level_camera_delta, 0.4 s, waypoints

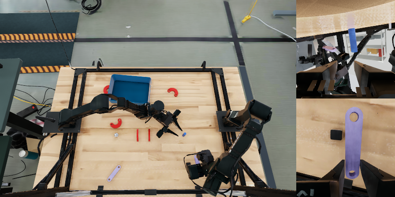R 268 966 31, -18 98 3, 97 17 17, 21. L 175 973 223, 76 14 -63, 65 -15 75, 32. Camera 1036, 1 92 40, 100 -1 0

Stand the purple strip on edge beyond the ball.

R464490502508447517479 L489483463525503481501
